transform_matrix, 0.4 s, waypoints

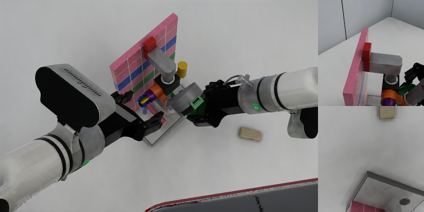R 353 -65 124, 28 50 -82, -88 48 -1, 46. L 326 49 233, 48 -57 -67, -72 -69 7, 58. Camera 100 55 831, 35 -6 -93, -16 -99 0
right matrix: -0.389 -0.878 0.280 0.353 -0.719 0.479 0.503 -0.065 -0.576 -0.005 -0.818 0.124; gripper: 0.046
left matrix: 0.500 -0.721 0.479 0.326 -0.446 -0.689 -0.572 0.049 0.743 0.072 -0.666 0.233; gripper: 0.058

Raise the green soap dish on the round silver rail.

right matrix: -0.341 -0.906 0.252 0.358 -0.740 0.424 0.522 -0.066 -0.579 -0.008 -0.815 0.128; gripper: 0.000
left matrix: 0.499 -0.722 0.480 0.326 -0.446 -0.689 -0.572 0.049 0.743 0.072 -0.666 0.233; gripper: 0.059
